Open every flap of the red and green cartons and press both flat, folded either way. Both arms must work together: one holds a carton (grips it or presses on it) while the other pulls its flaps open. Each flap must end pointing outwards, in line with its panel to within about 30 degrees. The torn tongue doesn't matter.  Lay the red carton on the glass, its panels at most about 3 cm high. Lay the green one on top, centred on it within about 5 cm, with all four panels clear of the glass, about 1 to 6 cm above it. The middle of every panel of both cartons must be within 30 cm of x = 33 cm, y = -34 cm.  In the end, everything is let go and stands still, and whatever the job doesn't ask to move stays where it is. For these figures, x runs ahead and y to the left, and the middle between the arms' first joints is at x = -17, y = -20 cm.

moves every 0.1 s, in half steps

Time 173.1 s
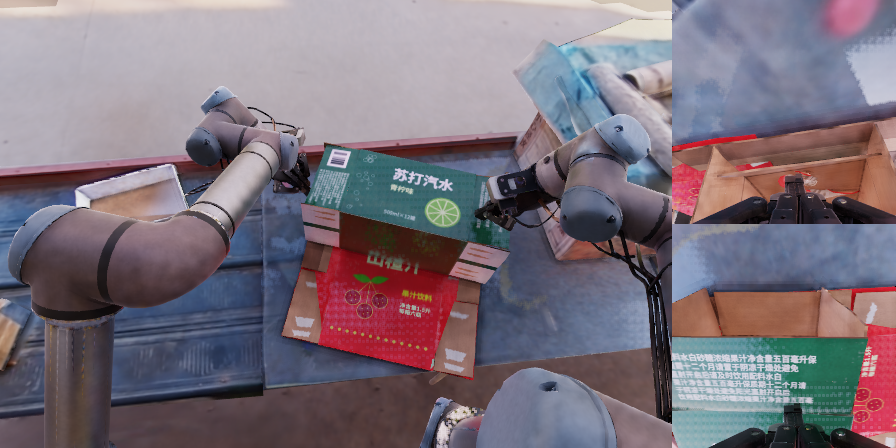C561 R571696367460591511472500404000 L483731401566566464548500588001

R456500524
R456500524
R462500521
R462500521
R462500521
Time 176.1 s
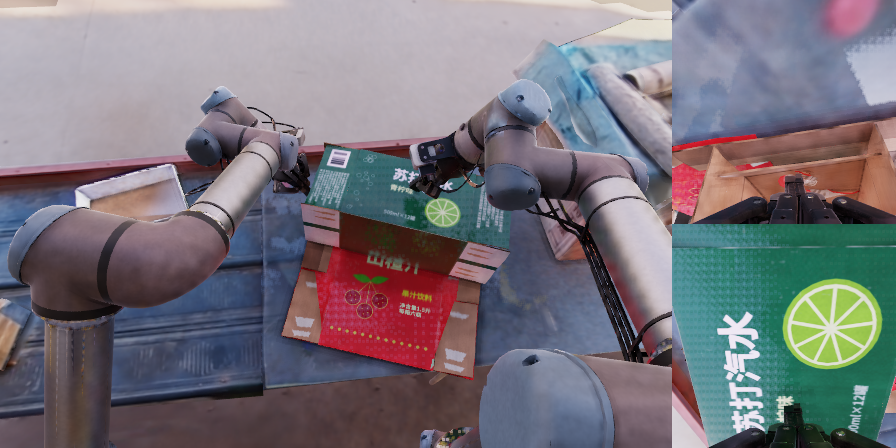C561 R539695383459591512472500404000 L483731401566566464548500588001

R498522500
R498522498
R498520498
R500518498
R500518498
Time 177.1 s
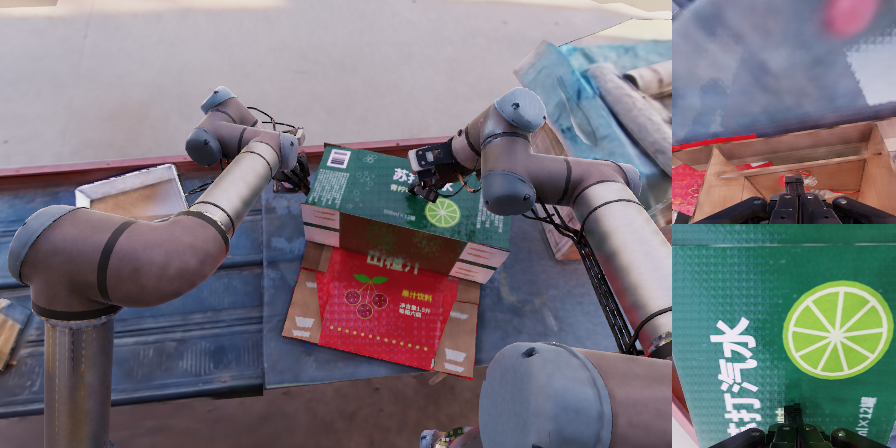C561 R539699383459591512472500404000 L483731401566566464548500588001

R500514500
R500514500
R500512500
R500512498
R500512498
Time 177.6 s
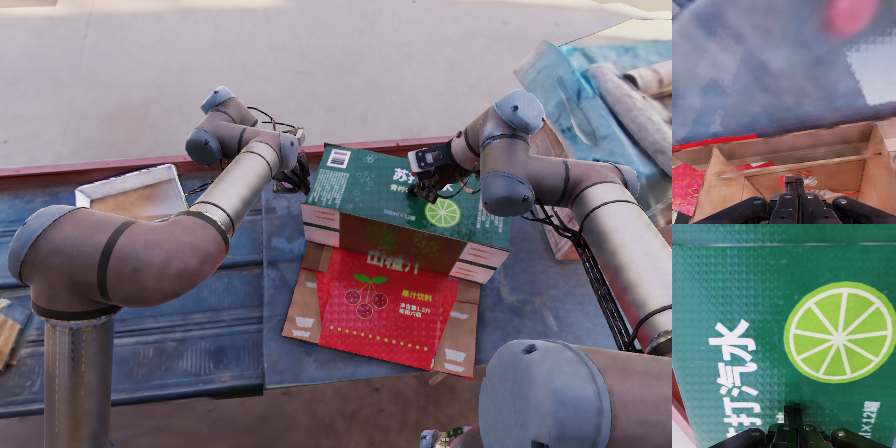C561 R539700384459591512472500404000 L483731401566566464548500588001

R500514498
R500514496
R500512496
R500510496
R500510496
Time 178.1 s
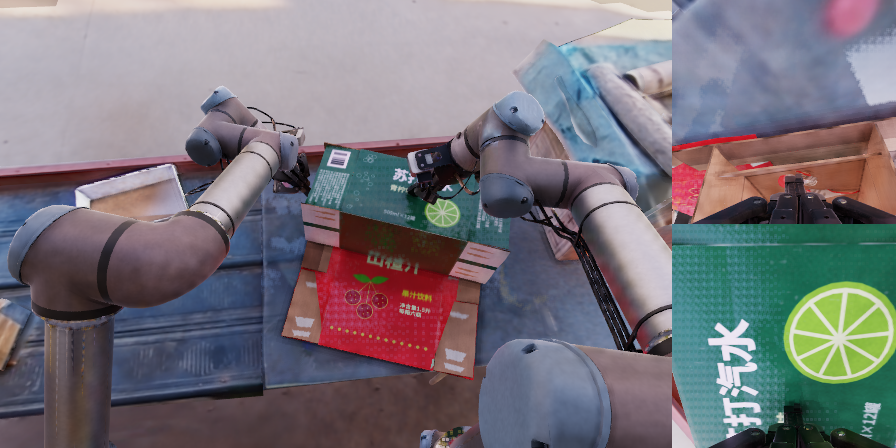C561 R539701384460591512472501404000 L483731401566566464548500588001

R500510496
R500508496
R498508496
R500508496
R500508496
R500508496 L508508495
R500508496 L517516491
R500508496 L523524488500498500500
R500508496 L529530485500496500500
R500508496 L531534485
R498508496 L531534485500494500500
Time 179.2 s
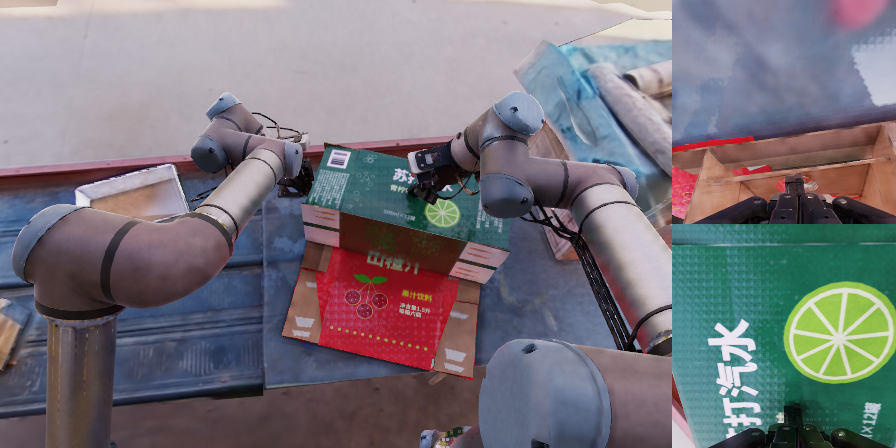C561 R539701384460591512472501404000 L486734399566567465546500589001

R500508496 L527528486
R500508496 L519532490
R500508496 L511536493
R500508496 L506542497
R500508496 L502550498
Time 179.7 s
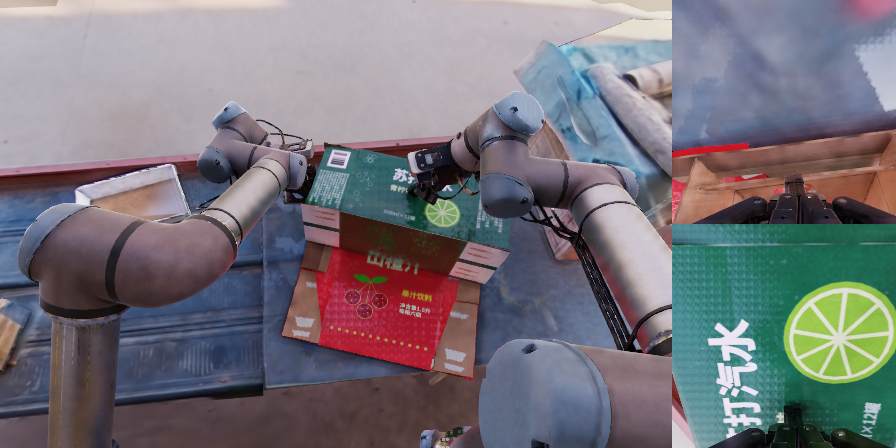C561 R539701384460591512472501404000 L489739398567567467545500589001

R500508496 L500548498
R500508496 L498536498
R500508496 L496524498
R500508496 L488506501
R500508496 L480492504
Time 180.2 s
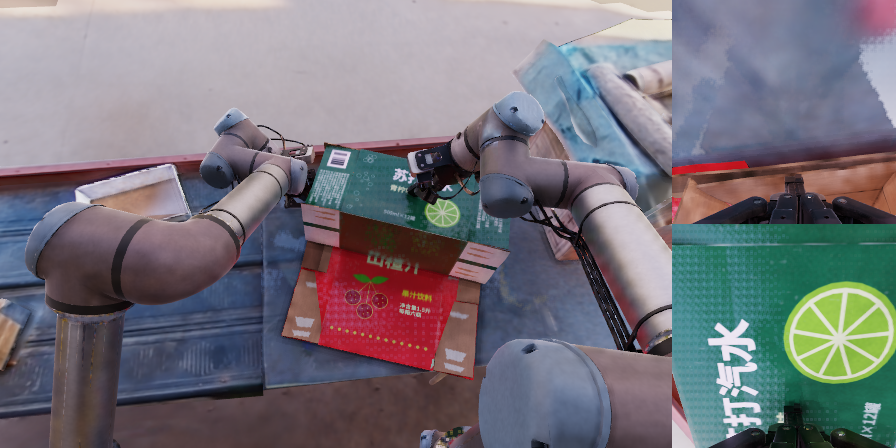C561 R539701384460591512472501404000 L488743398567567466545500589001

R500508496 L473482506
R500508496 L469472507
R500508496 L467466509
R500508496 L465462509
R500508496 L465462509
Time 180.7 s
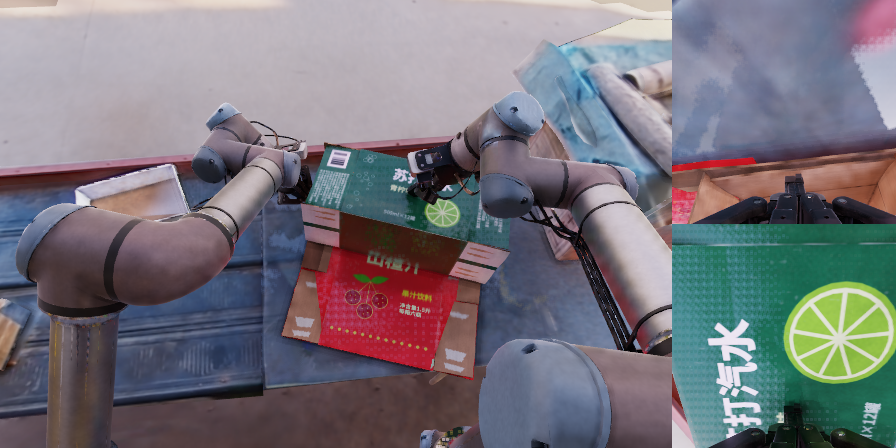C561 R539701384460591512472501404000 L484740399567566466545501589001

R500508496 L469466509
R499508492 L471466508502500500522
R497510488 L473464508502500500522
R495510484 L473462508502500500522
R496508482 L473458508500500500522
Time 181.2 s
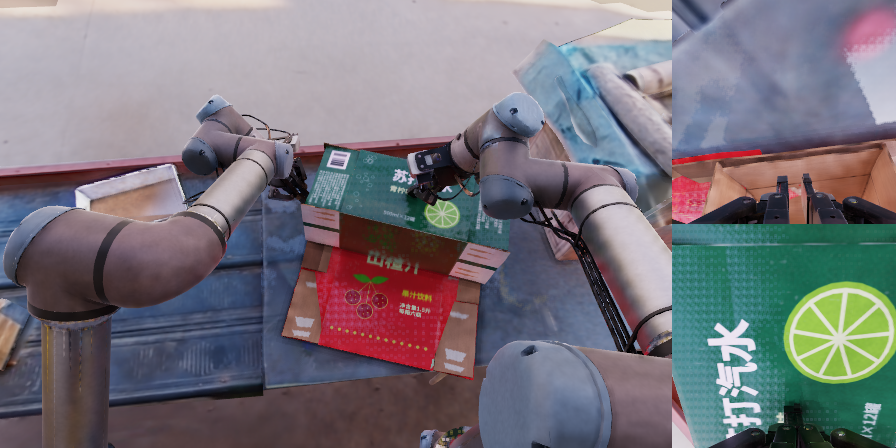C561 R539701383459591512472501404000 L480735400567567466545500589018

R496508480 L471458508500500500509
R496508480 L471456508
R494508479 L471456508
R496508482 L475464508
R494510479 L475464508500500500522
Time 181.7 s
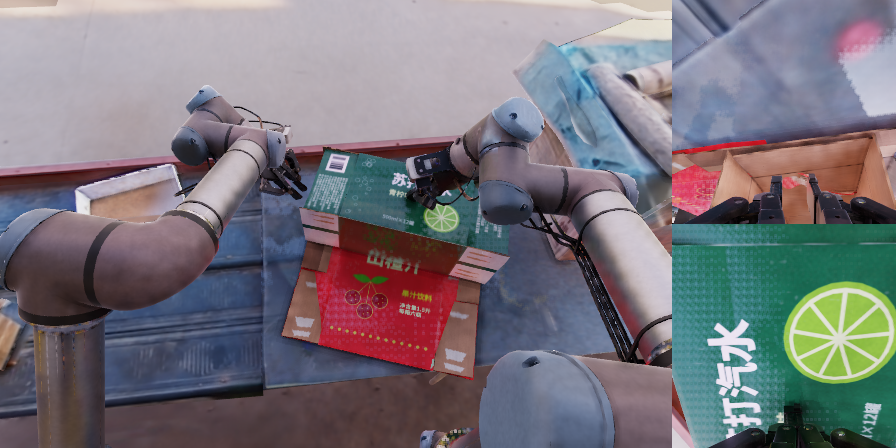C561 R538701381459591512472501404000 L476729401567566466545500589023

R494510475 L475464508500500500522
R492512471 L475460508500500500522
R493512469 L473458508502500500522
R493512469 L473456508502500500509
R493514467 L471456508
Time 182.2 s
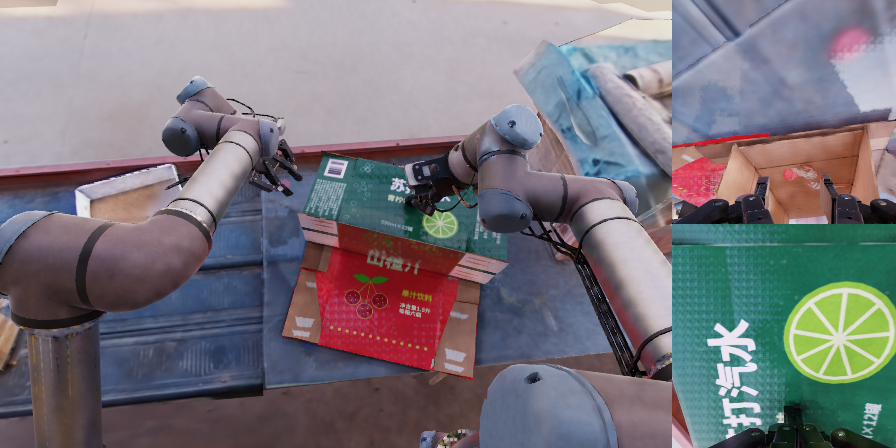C561 R537702377459591512472501404000 L472723402567566466545500589045

R493514467 L471456508
R494512473 L475464506
R493514469 L475464506500500500522
R491518465 L475464506500500500522
R491520461 L475460506500500500522
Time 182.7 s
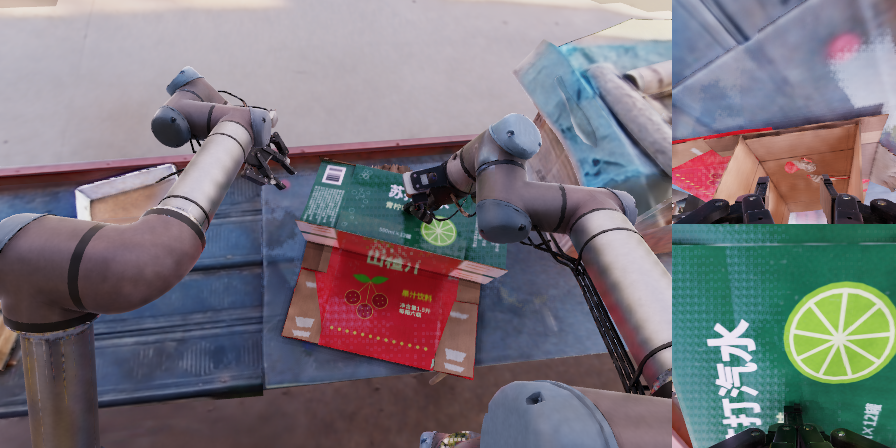C561 R536703373459591512472500404000 L469718403567567466545500589050

R490522457 L473458508500500500522
R490524455 L473456508500500500510
R490524455 L471456508
R490524455 L471456508
R491520461 L475464506
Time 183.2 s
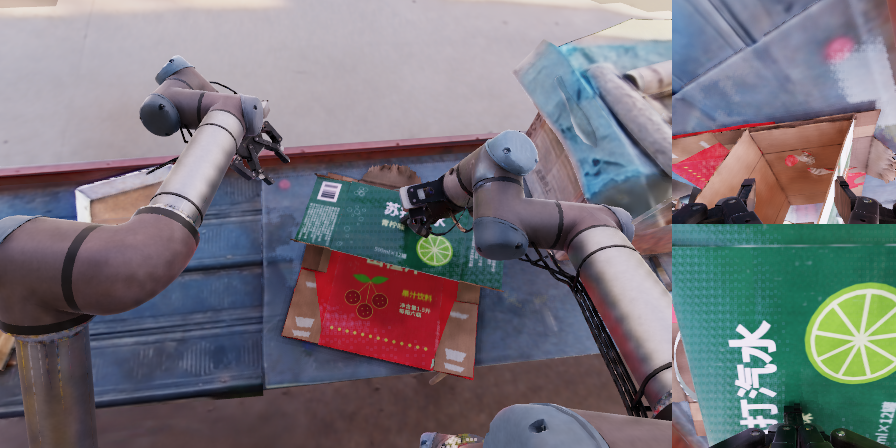C561 R534706367459591512472500404000 L465712404567566466545500589066

R491520463 L475464506500500500522
R489524463 L477464506500500500522
R489528463 L475462506500500500522
R489530461 L475462506502500500522
R490530459 L473460506502500500509
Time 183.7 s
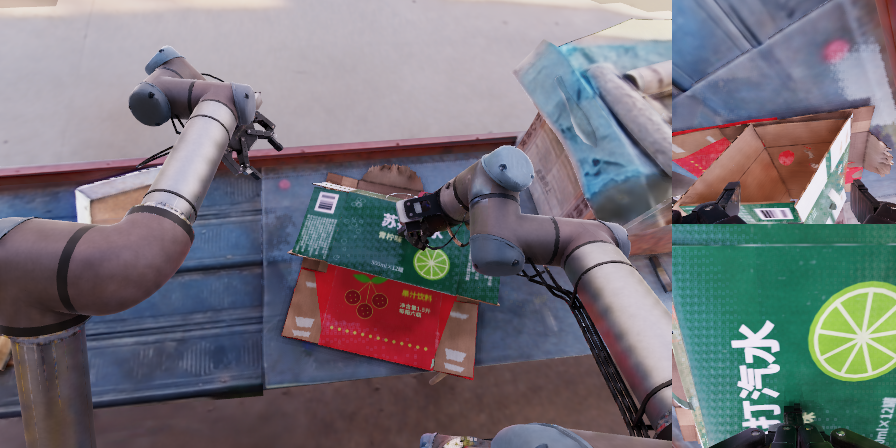C561 R533709362459591512472500404000 L462707405567566466545500589088

R490532459 L473460506
R490532459 L473460508
R490530459 L473460506
R489532461 L480470504
R491536463 L486480503
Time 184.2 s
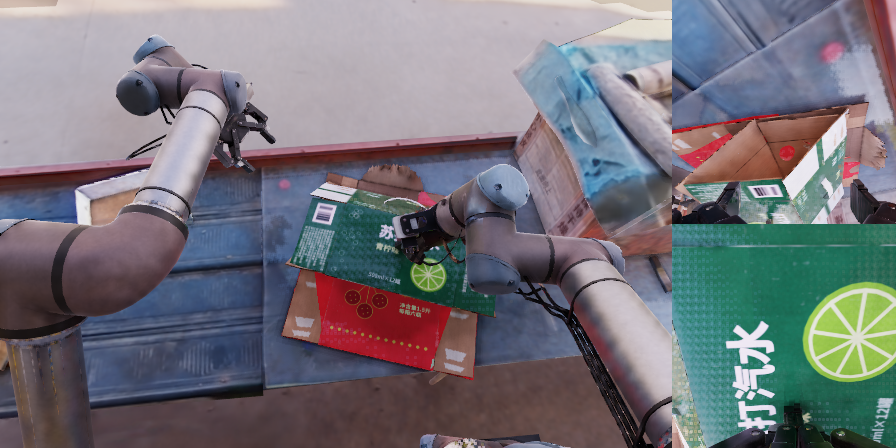C561 R531713356459591512472500404000 L458701406567567467545500589088

R491538465 L492490501
R491540467 L496494502
R491540467
R491540467
R491540467
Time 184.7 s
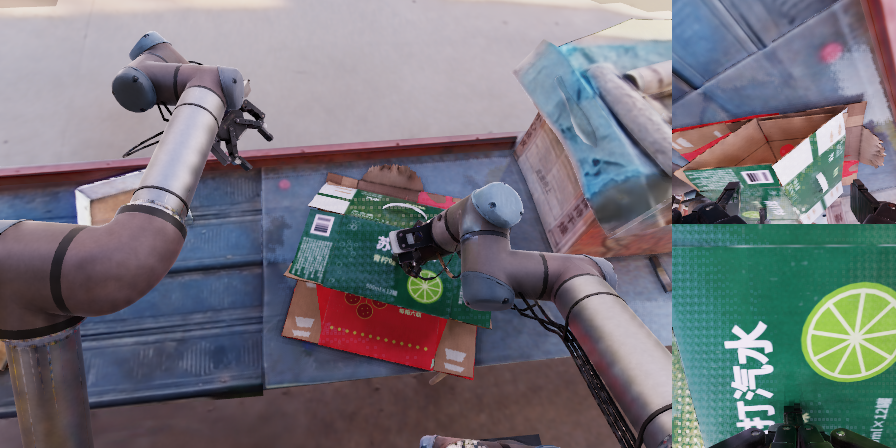C561 R530719351459591512472500404000 L457699406567567467545500589088

R491540467
R493542469 L502504500
R492544471 L502504500
R494546473 L502504500
R494548475
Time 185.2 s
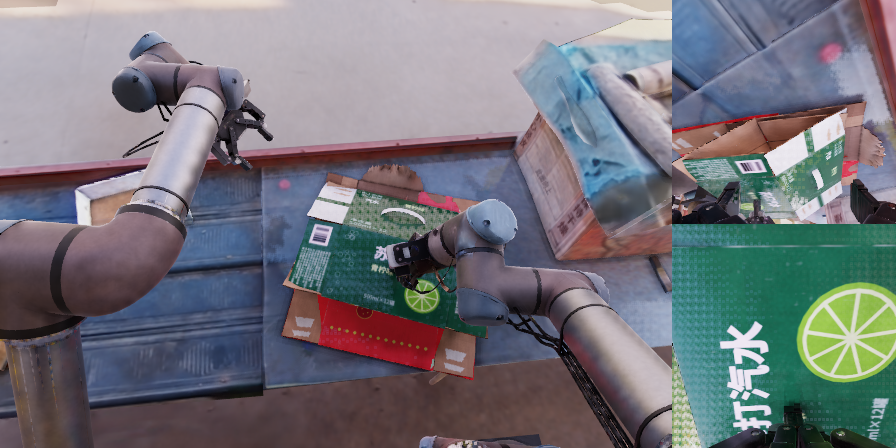C561 R529725347459591512472500404000 L457700406567567467545500589088

R494548475
R494548477
R494546477
R496544480
R496542482
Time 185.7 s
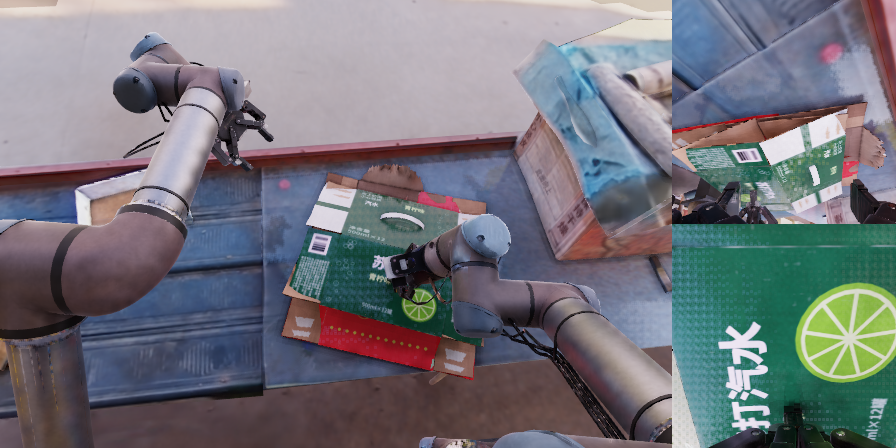C561 R528731344459591512472500404000 L457700406567567467545500589088

R497540486
R497536488
R497534488
R497530490
R497528490
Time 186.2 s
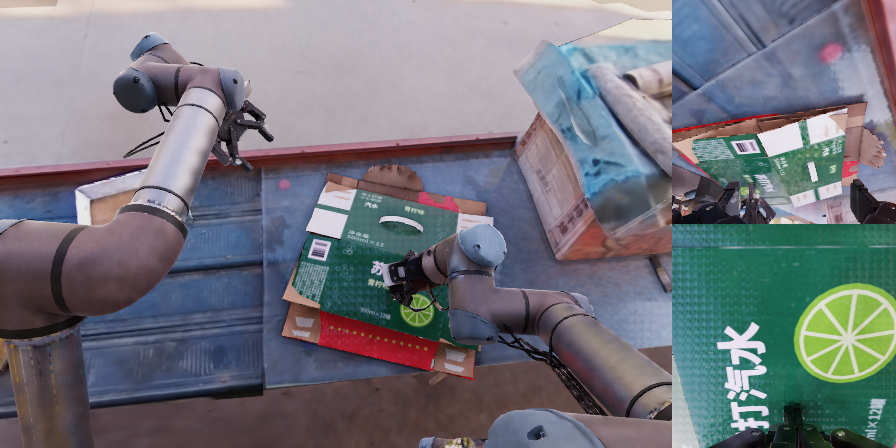C561 R528736343459591512472500404000 L457700406567567467545500589088

R499526490
R499522492
R499520492
R499520494
R499518494
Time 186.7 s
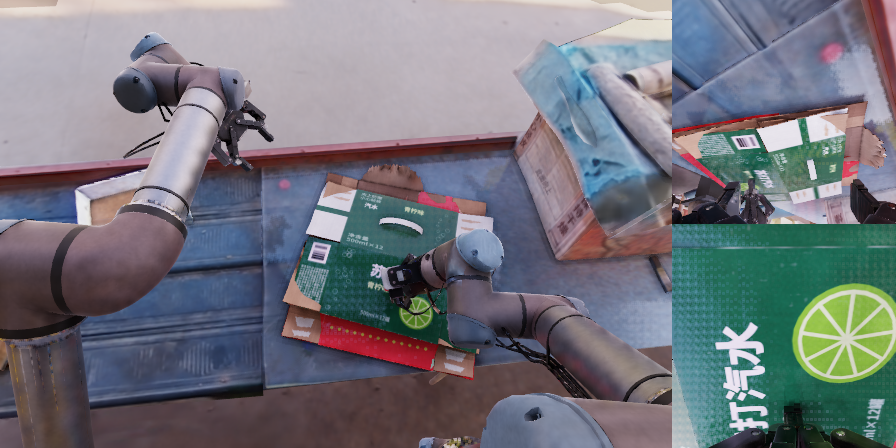C561 R528739342459591512472500404000 L457700406567567467545500589088

R498518496
R498516496
R498514496
R498512496
R501512494
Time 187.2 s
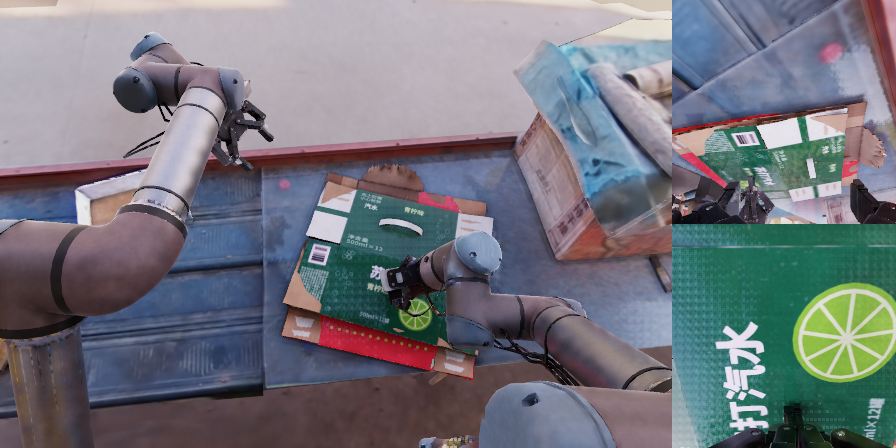C561 R528741342459591512472500404000 L457700406567567467545500589088

R501512494
R501512494
R500512496
R500512496
R500512496
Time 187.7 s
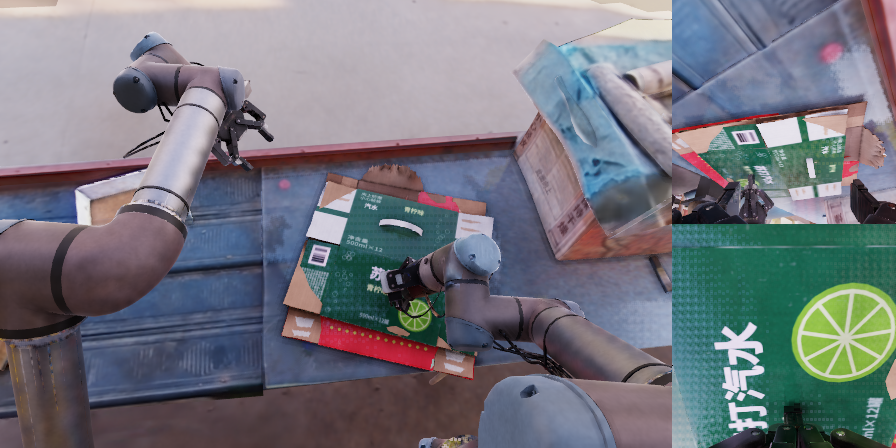C561 R527742342459591512472500404000 L457700406567567467545500589088

R500512496
R500512496
R500510496
R500508496
R500506496
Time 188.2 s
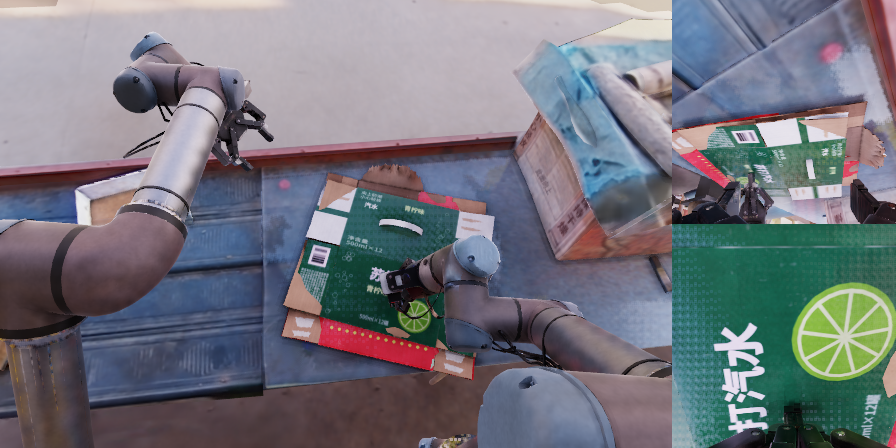C561 R527743341459591512472500404000 L457700406567567467545500589088

R500506496
R500504496
R500504498
hold
hold
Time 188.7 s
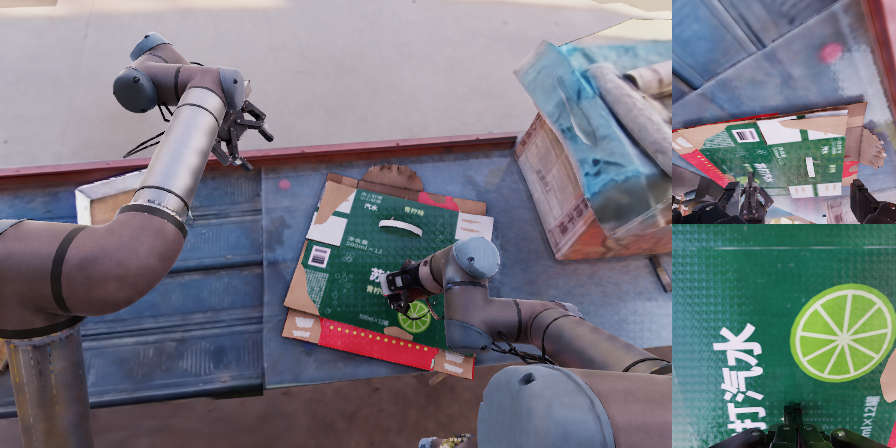C561 R527744341459591512472500404000 L457700406567567467545500589088

hold
hold
hold
hold
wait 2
R504460498
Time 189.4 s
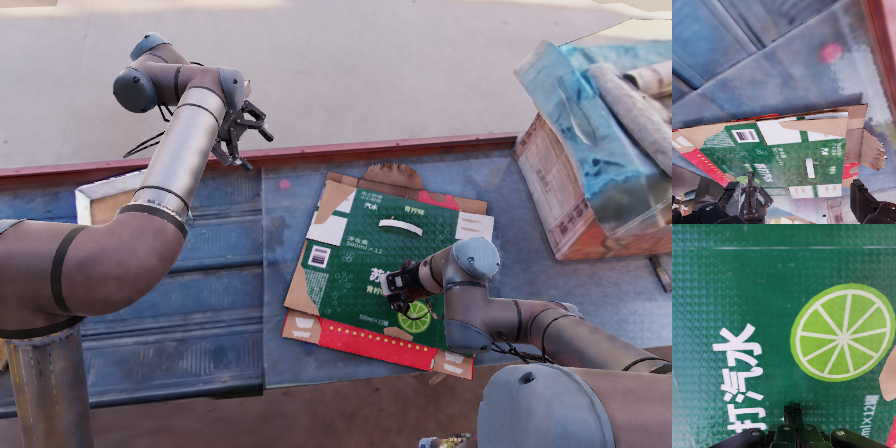C561 R527744341459591512472500404000 L457700406567567467545500589088

R508420497
R534392499500500500522
R558376505500500500522
R578376505500500500540
R590376506500500500540
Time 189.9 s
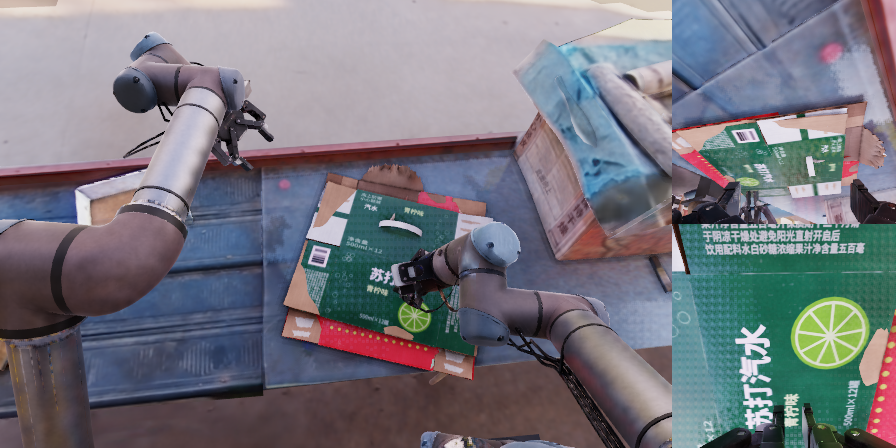C561 R533730341459591511472499404020 L457700406567567467545500589088

R598378505502500500540
R600378505502500500540
R602380505502500500540
R602380505502500500540
R578408505500500500532
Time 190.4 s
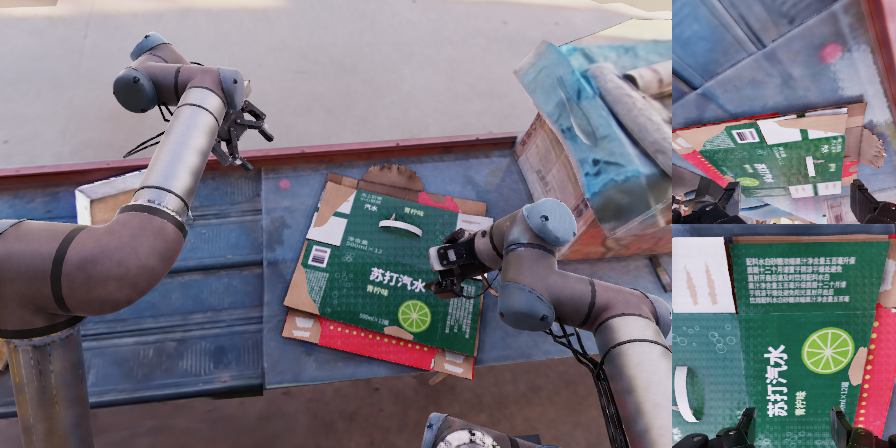C561 R548713341459591511472499404070 L457700406567567467545500589088

R554434503500500500525
R530460503500500500510
R516476501502500500506
R508486503
R504490502
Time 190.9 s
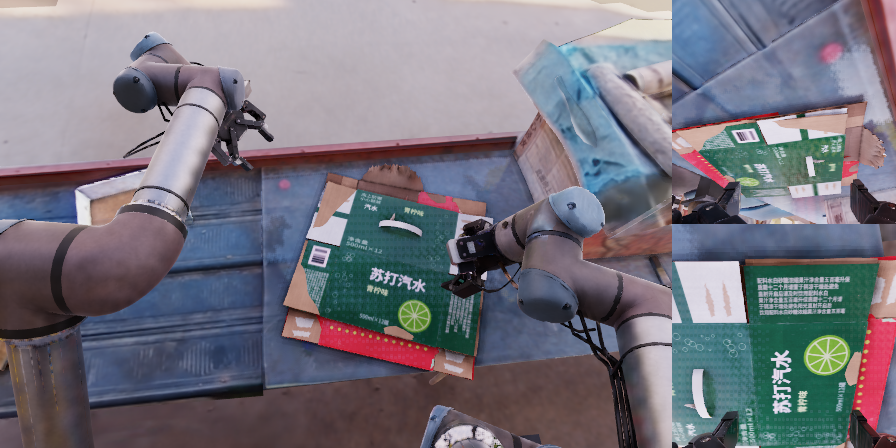C561 R553707342459591511472499404088 L457700406567567467545500589088

R502494502
R500496502
hold
hold
hold
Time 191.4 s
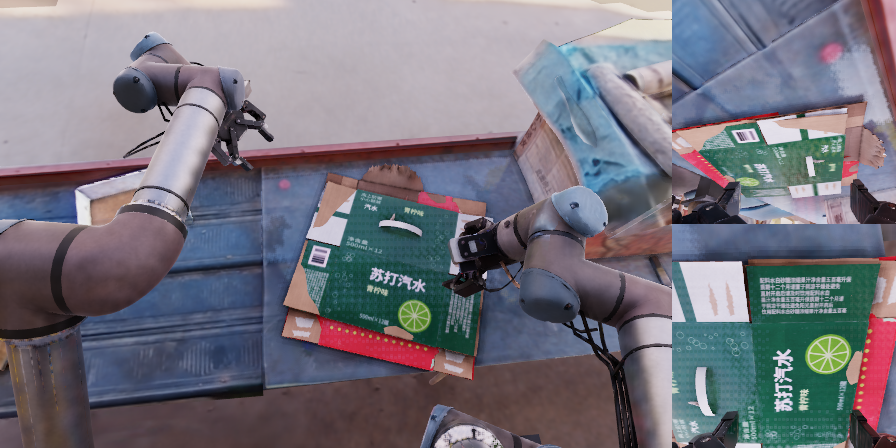C561 R554706342459591512472500404088 L457700406567567467545500589088

hold
hold
hold
hold
hold
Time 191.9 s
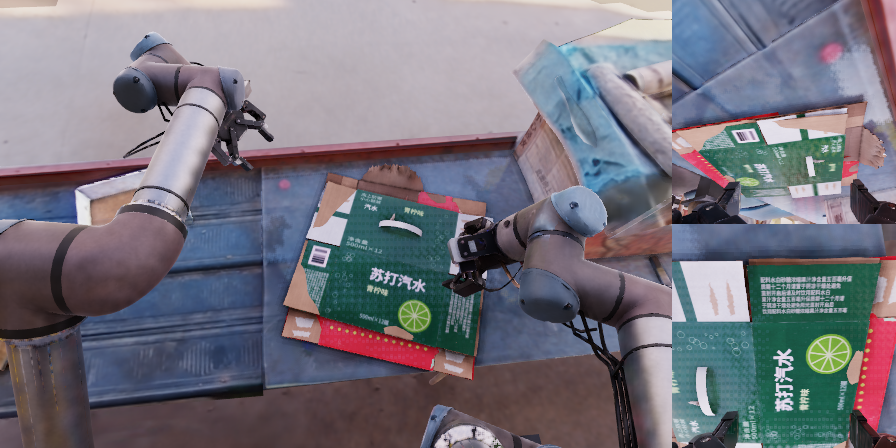C561 R554706342459591512472500404088 L457700406567567467545500589088

hold
hold
hold
hold
hold
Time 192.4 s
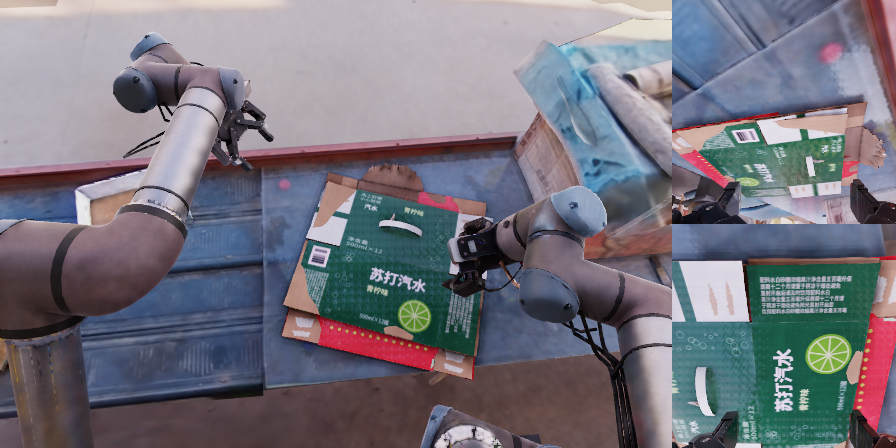C561 R554706342459591512472500404088 L457700406567567467545500589088

done
